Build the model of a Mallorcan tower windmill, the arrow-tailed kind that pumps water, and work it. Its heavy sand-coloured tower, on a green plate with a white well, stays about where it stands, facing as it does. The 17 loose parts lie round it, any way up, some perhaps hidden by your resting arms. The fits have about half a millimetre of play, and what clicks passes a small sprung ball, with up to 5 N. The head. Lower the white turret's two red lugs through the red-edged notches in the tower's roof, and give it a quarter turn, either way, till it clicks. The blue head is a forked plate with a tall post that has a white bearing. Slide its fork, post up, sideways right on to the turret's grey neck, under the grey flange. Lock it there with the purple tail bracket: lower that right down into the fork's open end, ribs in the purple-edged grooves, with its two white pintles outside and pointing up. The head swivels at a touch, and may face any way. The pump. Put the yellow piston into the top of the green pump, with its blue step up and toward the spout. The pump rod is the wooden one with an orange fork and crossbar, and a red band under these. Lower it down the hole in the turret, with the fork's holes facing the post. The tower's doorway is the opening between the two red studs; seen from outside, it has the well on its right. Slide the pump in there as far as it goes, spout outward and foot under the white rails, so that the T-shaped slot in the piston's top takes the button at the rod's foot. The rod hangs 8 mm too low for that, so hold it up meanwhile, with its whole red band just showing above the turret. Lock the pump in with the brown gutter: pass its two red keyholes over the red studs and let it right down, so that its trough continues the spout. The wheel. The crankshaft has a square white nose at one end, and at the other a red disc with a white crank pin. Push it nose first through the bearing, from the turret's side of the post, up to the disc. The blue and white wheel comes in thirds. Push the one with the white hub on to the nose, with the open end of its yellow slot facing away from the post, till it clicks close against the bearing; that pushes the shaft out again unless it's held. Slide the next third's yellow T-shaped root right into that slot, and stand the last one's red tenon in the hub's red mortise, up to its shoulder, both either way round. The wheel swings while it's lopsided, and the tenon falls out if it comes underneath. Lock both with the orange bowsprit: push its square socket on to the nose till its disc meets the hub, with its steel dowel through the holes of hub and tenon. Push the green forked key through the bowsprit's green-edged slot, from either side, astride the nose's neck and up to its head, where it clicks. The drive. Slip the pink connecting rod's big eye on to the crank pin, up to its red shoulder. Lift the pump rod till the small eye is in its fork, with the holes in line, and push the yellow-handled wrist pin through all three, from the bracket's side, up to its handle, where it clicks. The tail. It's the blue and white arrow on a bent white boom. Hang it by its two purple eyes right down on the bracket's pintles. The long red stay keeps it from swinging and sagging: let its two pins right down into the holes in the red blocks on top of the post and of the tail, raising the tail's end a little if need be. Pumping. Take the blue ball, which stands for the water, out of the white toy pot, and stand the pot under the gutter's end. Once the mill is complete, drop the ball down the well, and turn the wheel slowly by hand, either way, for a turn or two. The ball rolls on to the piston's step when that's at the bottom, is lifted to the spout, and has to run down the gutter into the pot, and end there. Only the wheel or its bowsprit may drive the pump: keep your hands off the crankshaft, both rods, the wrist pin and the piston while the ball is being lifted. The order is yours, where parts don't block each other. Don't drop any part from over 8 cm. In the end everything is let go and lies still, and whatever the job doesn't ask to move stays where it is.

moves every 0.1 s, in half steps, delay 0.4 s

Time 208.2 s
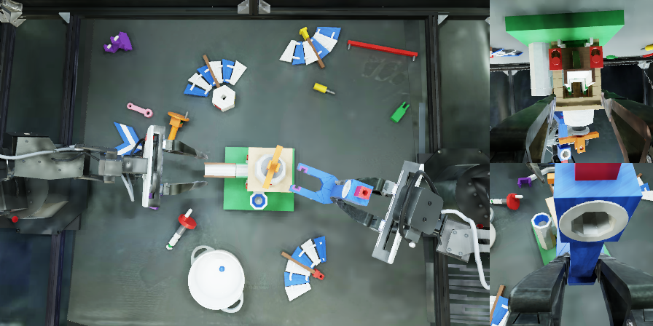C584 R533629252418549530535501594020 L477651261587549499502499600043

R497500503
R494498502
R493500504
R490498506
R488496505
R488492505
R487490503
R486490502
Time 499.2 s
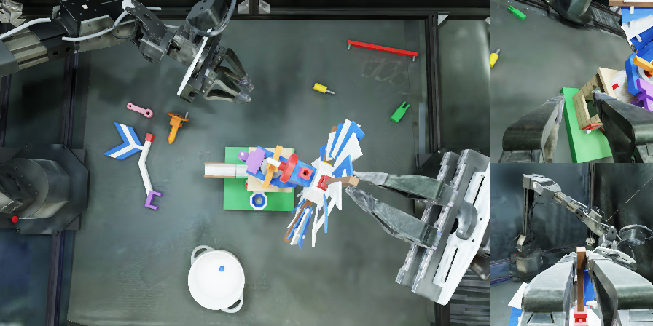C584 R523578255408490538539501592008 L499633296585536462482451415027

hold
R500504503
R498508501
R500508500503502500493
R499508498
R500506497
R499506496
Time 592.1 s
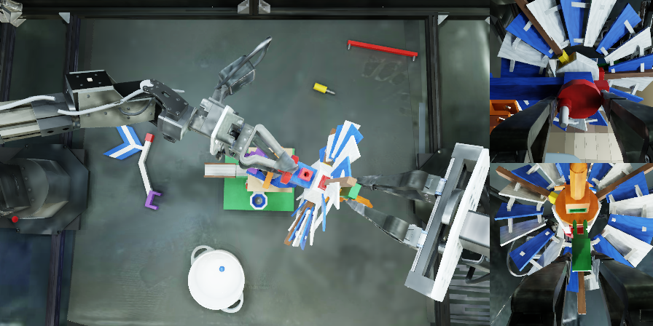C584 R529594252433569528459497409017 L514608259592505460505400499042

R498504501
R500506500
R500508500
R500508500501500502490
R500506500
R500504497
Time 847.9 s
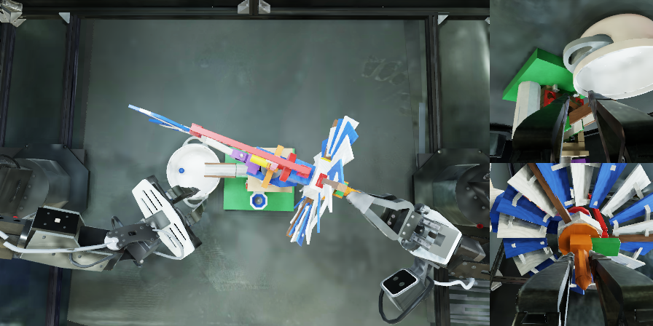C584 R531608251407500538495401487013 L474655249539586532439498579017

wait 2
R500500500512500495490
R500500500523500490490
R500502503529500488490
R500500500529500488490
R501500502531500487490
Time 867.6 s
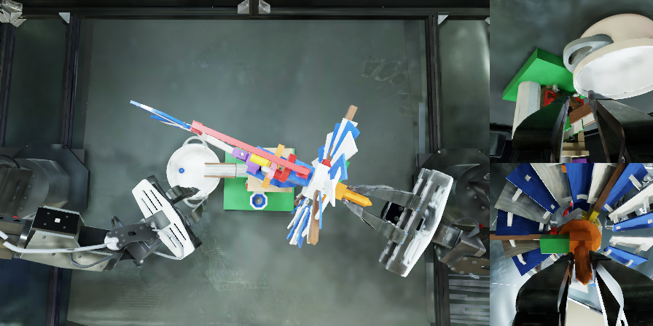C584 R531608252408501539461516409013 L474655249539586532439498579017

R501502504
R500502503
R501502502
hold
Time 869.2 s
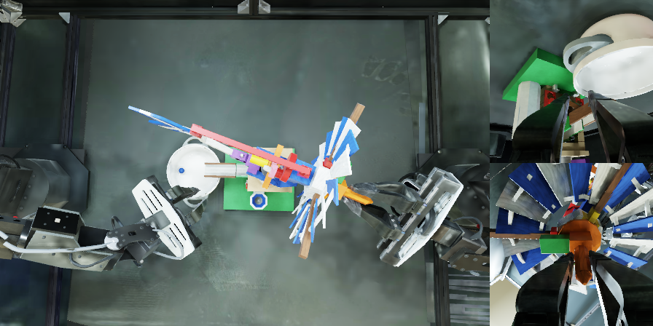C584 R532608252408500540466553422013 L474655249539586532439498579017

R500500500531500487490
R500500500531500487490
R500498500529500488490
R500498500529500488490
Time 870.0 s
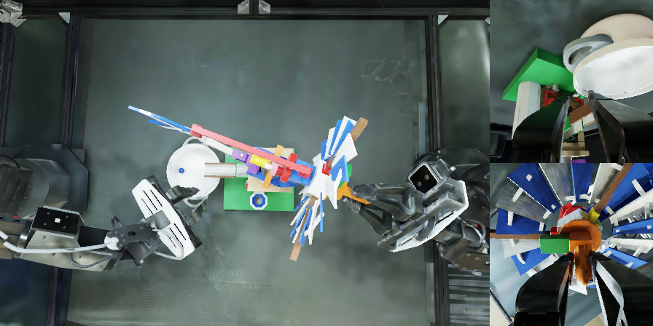C584 R532608252408500540479585451013 L474655249539586532439498579017

R497498500529500488490
R497496500529500488490
R497496500529500488490
R499498498529502488490
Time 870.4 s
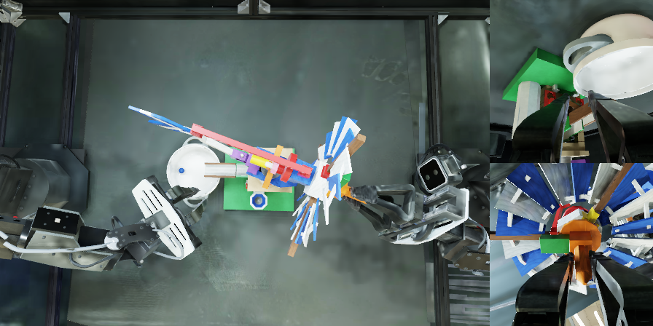C584 R532608252408500540487594470013 L474655249539586532439498579017

R499496498529502488490
R497496497531500487490
R497496497529500488490
R497496497529500488490
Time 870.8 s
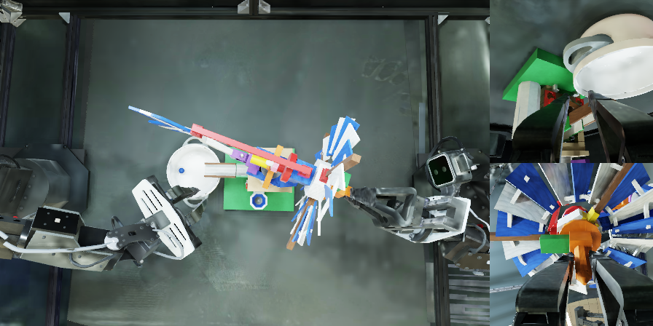C584 R532608253408499540494599489013 L474655249539586532439498579017

R497496497518500493490
R497496497507500496490
R497496497
R497496497
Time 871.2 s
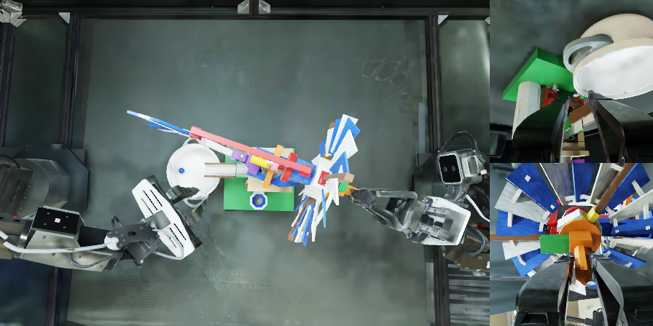C584 R532608253408499540502600507013 L474655249539586532439498579017

R497496497
R497498497
R497496497
R497498497
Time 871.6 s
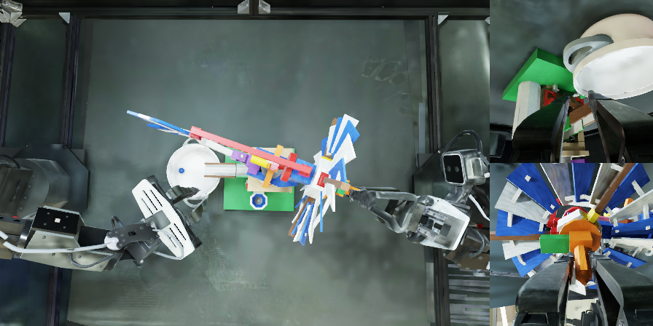C584 R532608253408499540505599513013 L474655249539586532439498579017

hold
hold
hold
R499498498501500502523
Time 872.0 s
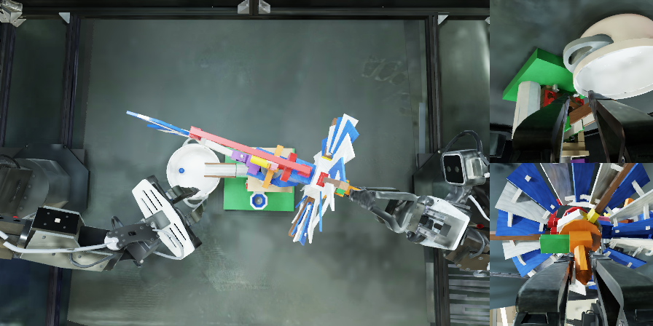C584 R532608253409500540505599512013 L474655249539586532439498579017

R499498498501500502523
R499498498500500503518
hold
hold
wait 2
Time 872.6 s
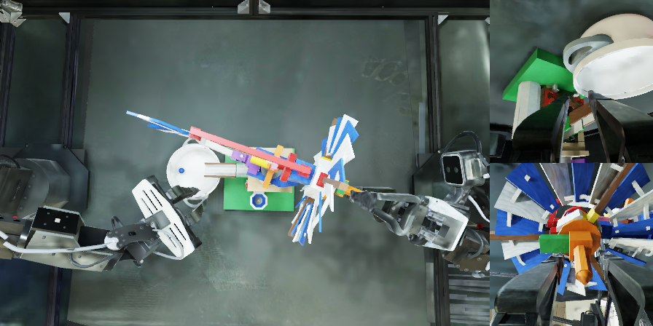C584 R532608253409499541505599513034 L474655249539586532439498579017

R513500494
R523500490
R528504489
R529508493
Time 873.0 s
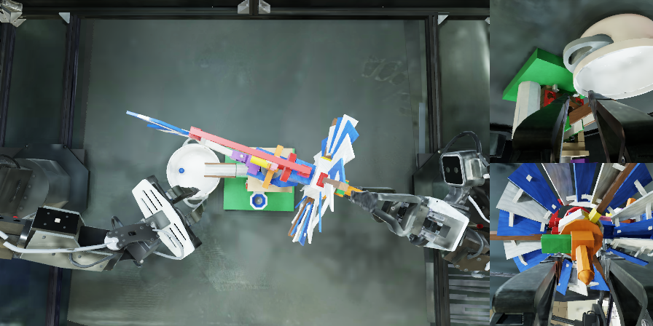C584 R532607253409499541504599512034 L474655249539586532439498579017

R530508495
R529510496
R526510496
R524510497
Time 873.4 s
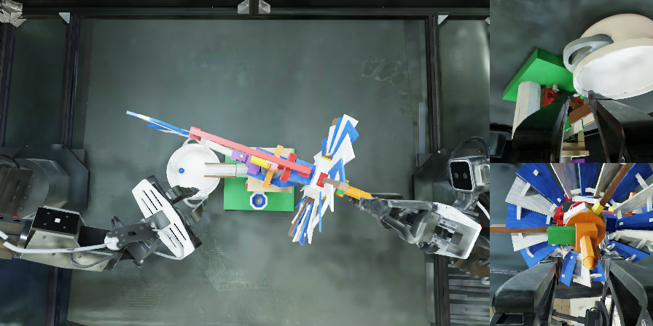C584 R535606250408498540502599511034 L474655249539586532439498579017

R521512497
R517508498
R516510500
R515510502
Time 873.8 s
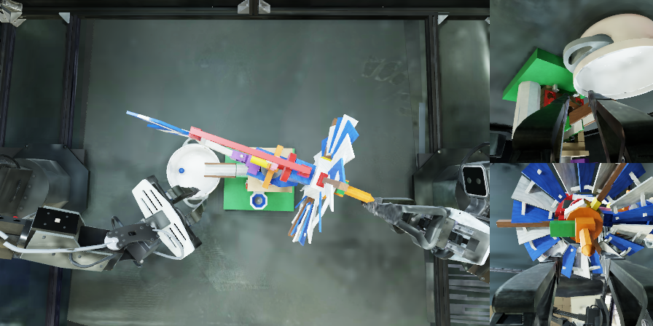C584 R539606248408498540502599511034 L474655249539586532439498579017

R516510500
R514508501
R514510501
R511510501
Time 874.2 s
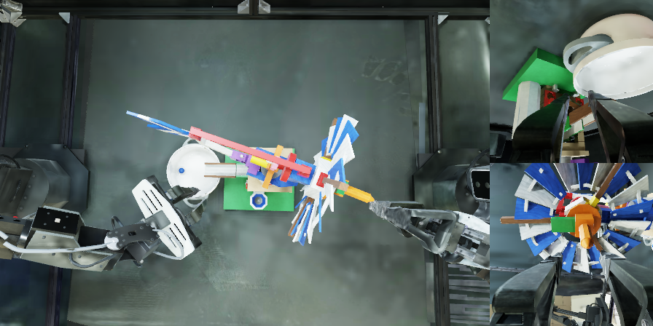C584 R542606247409498540502599511034 L474655249539586532439498579017

R511510501
R511510501
R510510502
R510510502503500495500
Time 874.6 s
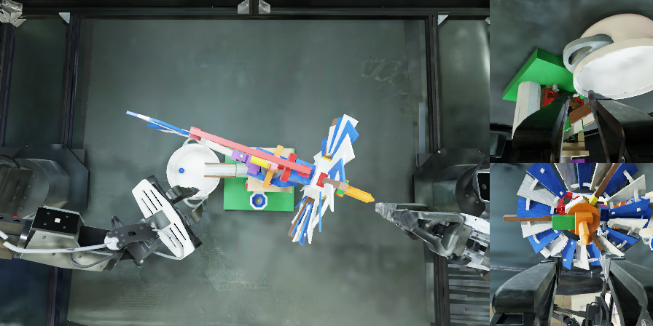C584 R544606246409498540502599511034 L474655249539586532439498579017

R510510502
R511508501
R510508502
R508508501
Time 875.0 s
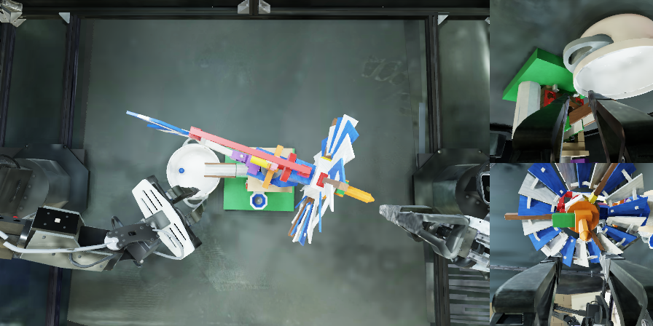C584 R545606246409498540503599511034 L474655249539586532439498579017

R508508501
R508510501
R506510500
R503508503
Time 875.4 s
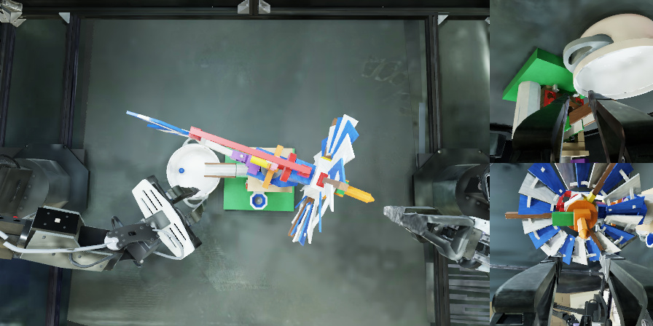C584 R547606245408499540503599511034 L474655249539586532439498579017

R501508504
R501508504
R503508503
R501508504
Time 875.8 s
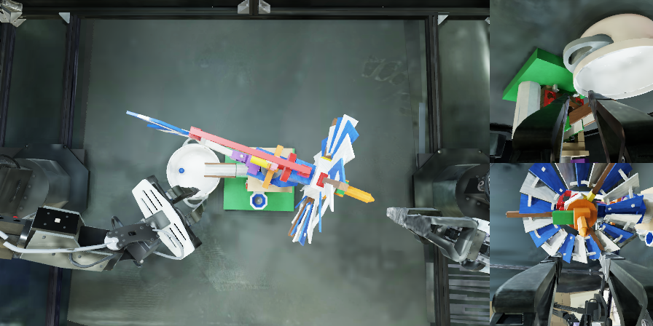C584 R548606245408499540503599510034 L474655249539586532439498579017

R501506502
hold
hold
hold
hold
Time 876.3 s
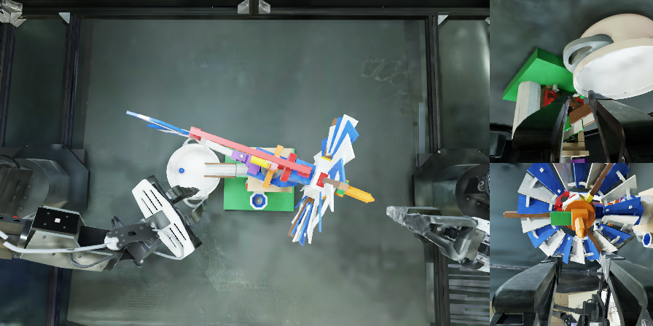C584 R548607245408499540504599512034 L474655249539586532439498579017

L498490504499492498500
L491458511489470491500
L482414519477444480500
L467374523464424471500
L447358522455414470500
L429356516449412472500
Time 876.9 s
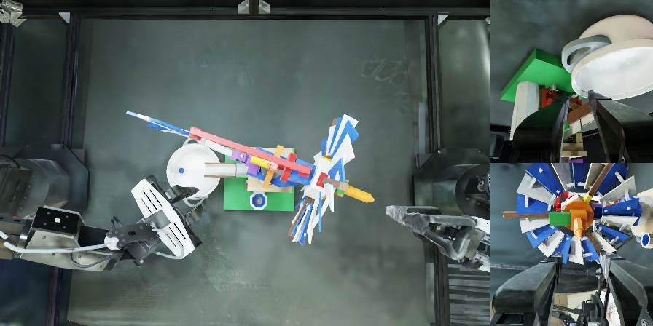C584 R548607246409499540504599512034 L473654249538586533434500575017

L422370507449420475500
L428396499455436481500
L449432496468460488500
L477464498485480495500
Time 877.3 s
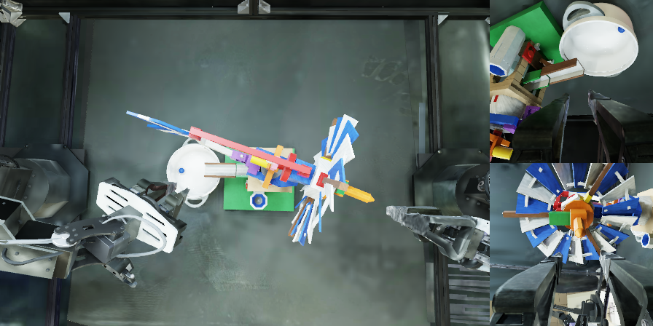C584 R548607245408499540504599512034 L464631253537588530409527532017

L494484500493492498500
L503494500
L506494500
L506494500
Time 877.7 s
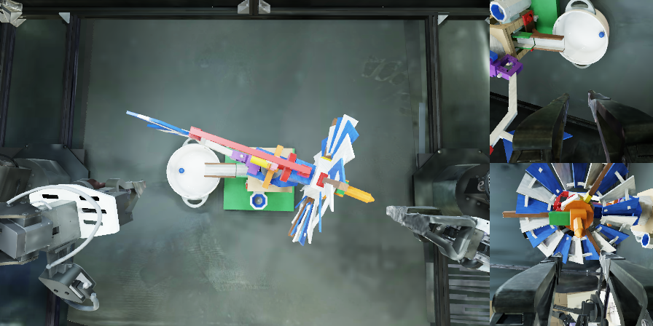C584 R548607245409499540504599512034 L454618253537590522407538498017

L506496500
L506498500
hold
hold
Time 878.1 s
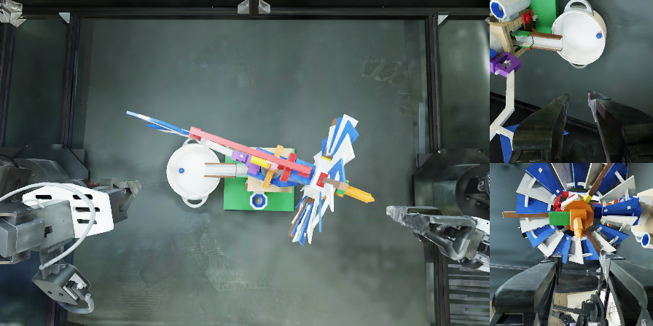C584 R548607245409499540504599512034 L453617253537591521408538497017

L501494502499496498500
L501482504495486497500
L499462511488472492500
L494440518481458490500
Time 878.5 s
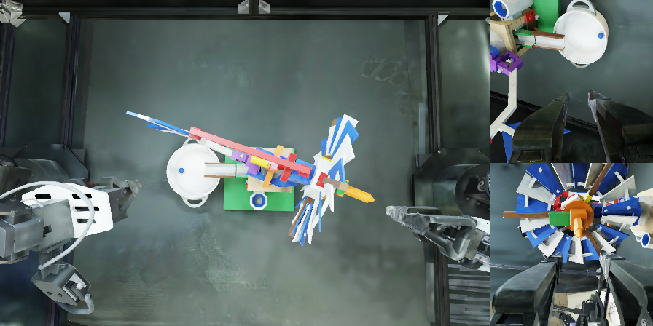C584 R548607245409499540504599512034 L454616253537590521408539497017

L487420522475448487500
L481404524470438484500
L471390525464432481500
L460380524462428480500
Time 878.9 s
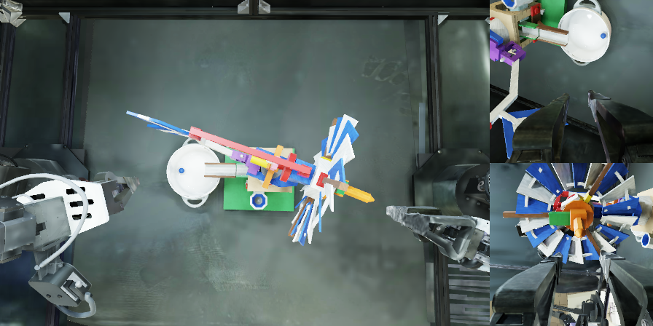C584 R548607245409499540504599512034 L454612254537590521410541484017

L449378521460428479500
L441378517459428477500
L433384511460432479500
L426392506462436480500
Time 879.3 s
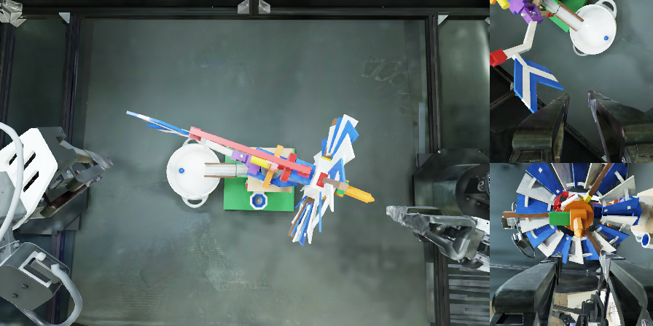C584 R548607245409499540504599512034 L451595259539590518430542442017

L423402500466442482500
L428414496469448482500
L432430492474456485500
L441446490478464487500
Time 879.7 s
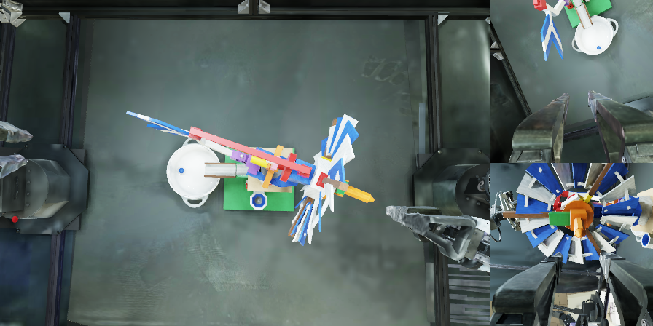C584 R548607245409499540504599512034 L440574263545589514470529409017

L454462490484474490500
L473478494489484496500
L487492498496494501500
hold
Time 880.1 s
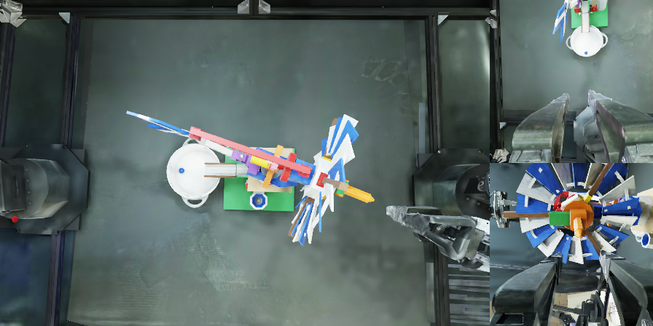C584 R548607245409499540504599512034 L426558262551585512504512401017

L503504500
L506506500
L506506500
L506506500
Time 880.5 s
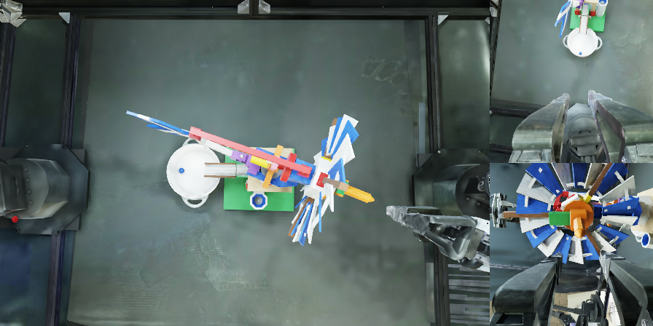C584 R548607245409499540504599512034 L421554261553584512514505401017

L506506500
L503506500
L503504500
hold
R498498501
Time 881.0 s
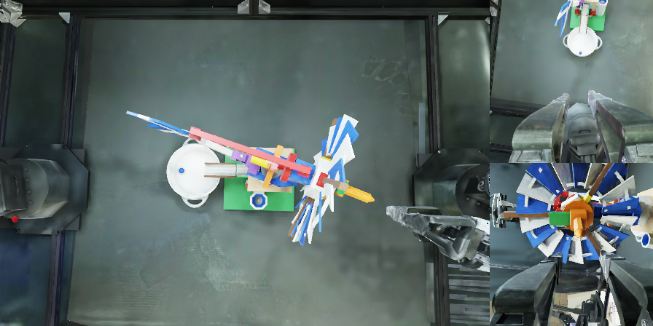C584 R548607245409499540504599512034 L421554261553584512514505401017

R498496501496502501500
R498492504490504504500
R498488504484506506500
R497484505477510507500
R495480507471512509500
R494476508467514510500
R495474510464516513500
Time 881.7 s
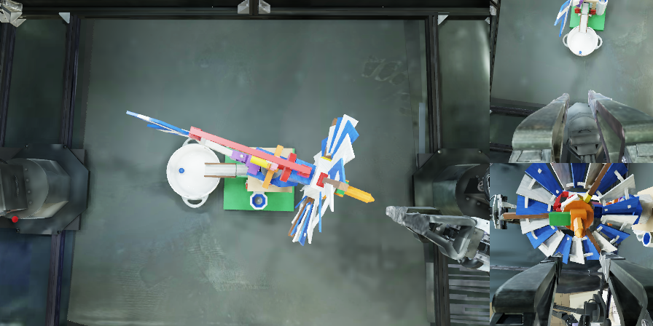C584 R548607246409499541503600507034 L422554261552585512514505401017

R495472510458518516500
R495468512455520518500
R493466514450520519500
R495464515447522522500
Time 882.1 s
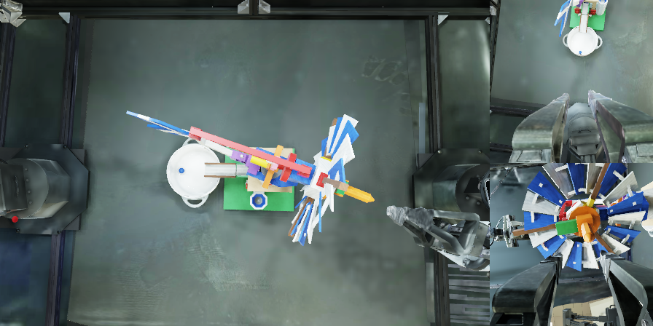C584 R547604247412502547497600491034 L422554261552585512514505401017

R495464515444524524500
R496462517441526527500
R496460517441528530500
R497460521438532533500
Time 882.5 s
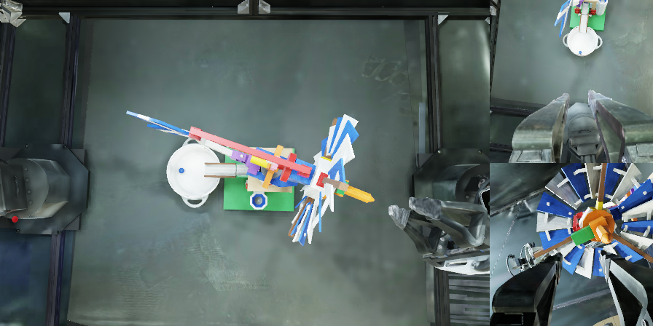C584 R546599249417506556483592464034 L422554261552585512514505401017

R497460521437534534500
R500460521436534537500
R501460520436534540500
R501458520435536544500
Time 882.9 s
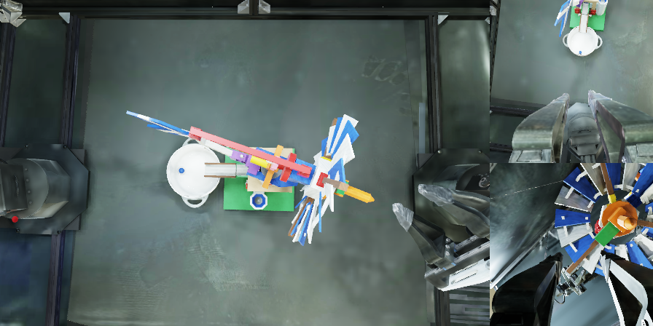C584 R546593252425513565460569440034 L422554261552585512514505401017

R503458521433540545500
R504460520434540546500
R504460520436542548500
R506462519437544549500
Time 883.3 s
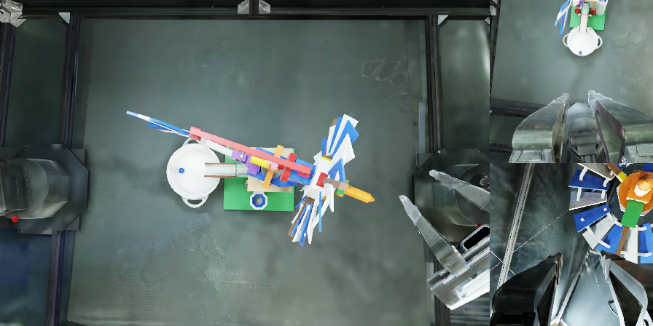C584 R545587255435523573434530431034 L422554261552585512514505401017

R506462516436544551500
R507462515437546552500
R507462515438546554500
R507462515440548553500
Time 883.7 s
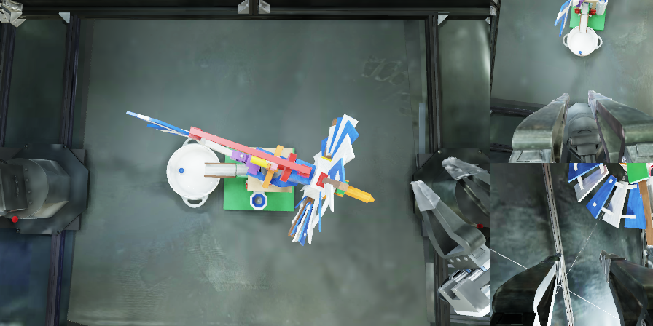C584 R546581259447536577415477452034 L422554261552585512514505401017

R508462512441548554500
R506464510442548553500
R508464509444548554500
R507464508445550553500
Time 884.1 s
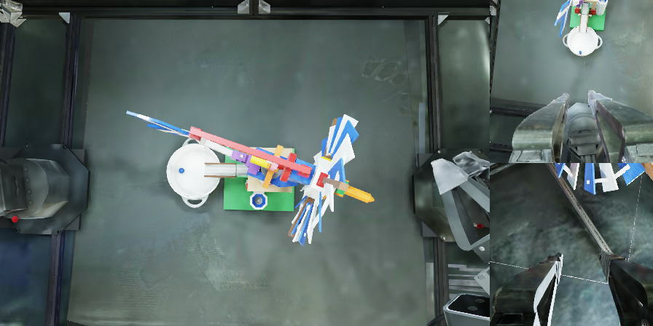C584 R547575261456548575421439492034 L422554261552585512514505401017

R507464505447550552500
R507464505448548550500
R507464505450548549500
R505464503453546546500
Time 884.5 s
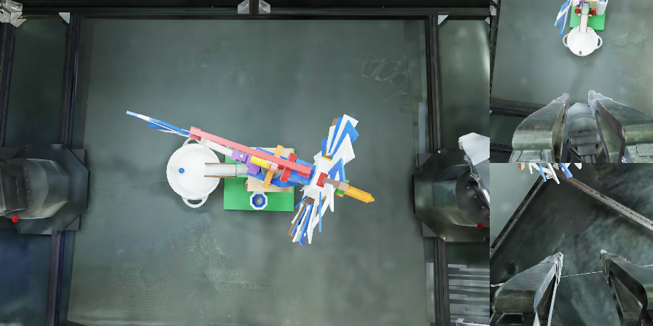C584 R548569263462559571449422537034 L422554261552585512514505401017

R505464503456546547500
R506466500457544545500
R506466500457544542500
R504466502460542540500
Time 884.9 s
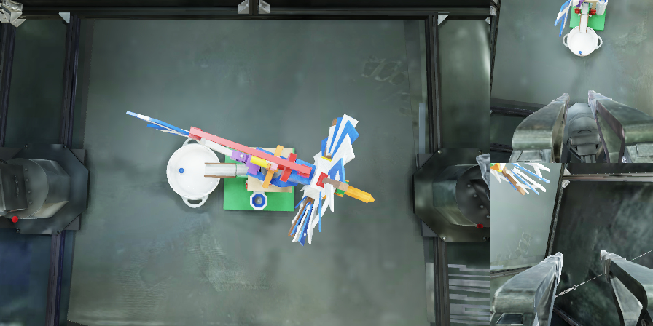C584 R548564264464568564488428569034 L422554261552585512514505401017

R504466502462540538500
R506468500465536536500
R506470500468534536500
R506472500469532532500
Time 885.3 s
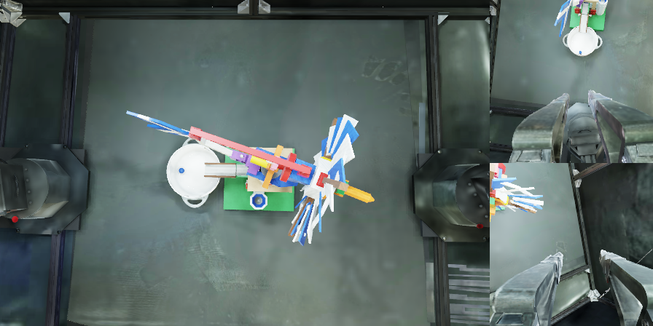C584 R548559264464573558525448582034 L422554261552585512514505401017

R506472500472528529500
R504474502475526527500
R503476500477522525500
R504478499480520523500
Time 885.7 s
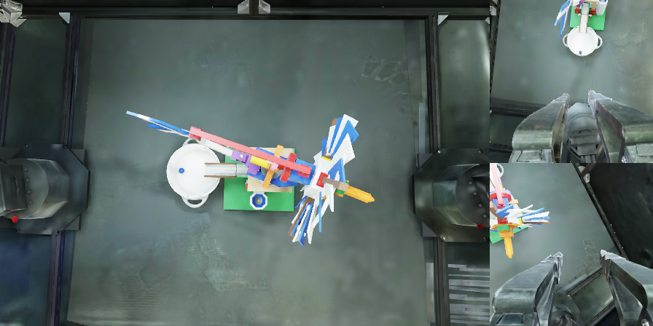C584 R549555265462576552552471580034 L422554261552585512514505401017

R504480499482516519500
R504484499486512515500
R503486500489510512500
R503488500492506509500
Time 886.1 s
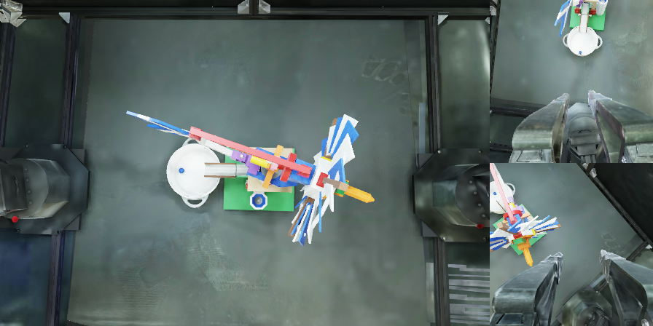C584 R549552265460578549567488573034 L422554261552585512514505401017

R502490499494502508500
R502492499495500507500
R503492500498500507500
R503492500498500507500
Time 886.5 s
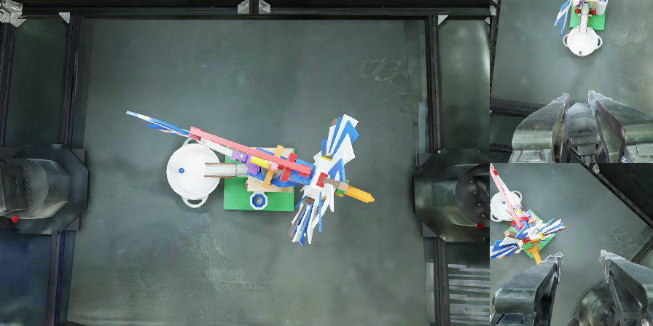C584 R550551265460578547572495569034 L422554261552585512514505401017

R503494500
R504494499
R504496499
hold
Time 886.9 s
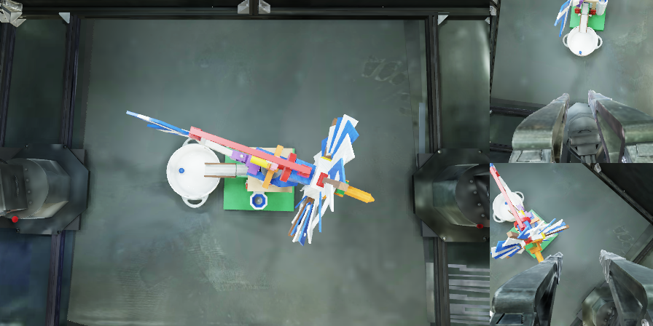C584 R549550265459578547573497569034 L422554261552585512514505401017

hold
hold
hold
hold
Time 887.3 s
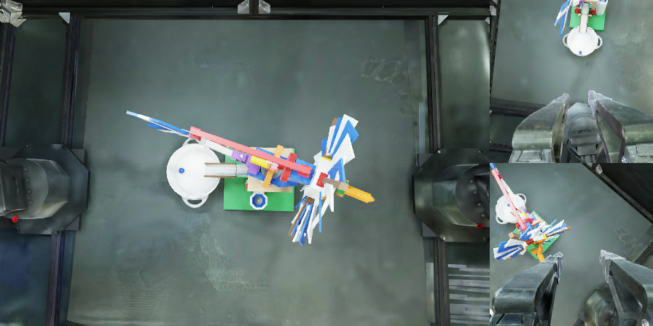C584 R550550265458578546572498569034 L422554261552585512514505401017

hold
hold
hold
hold
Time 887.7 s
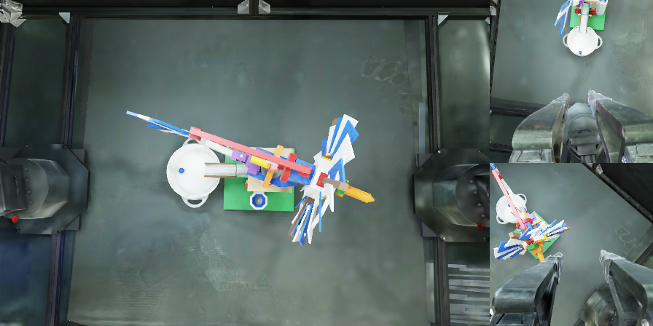C584 R550550265457578546572499569034 L422554261552585512514505401017

hold
hold
hold
hold
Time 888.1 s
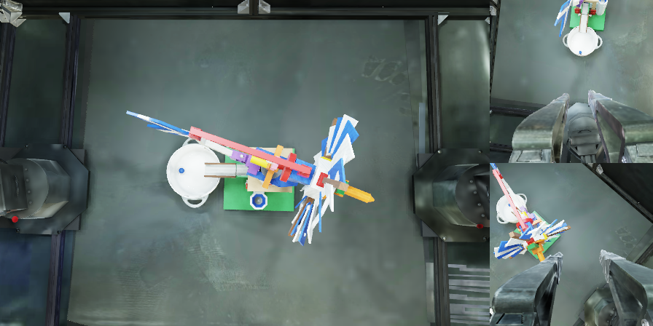C584 R550550265457578546572499569034 L422554261552585512514505401017

hold
hold
hold
hold
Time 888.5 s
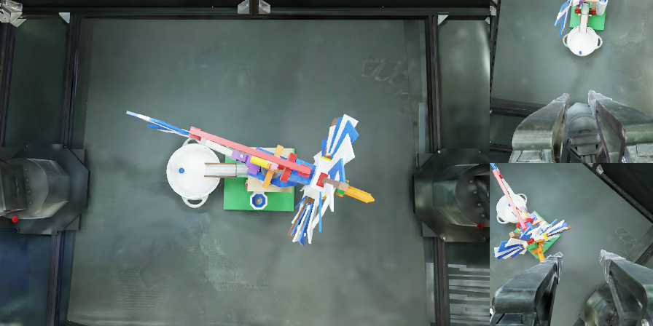C584 R550550265457578546572499569034 L422554261552585512514505401017

done
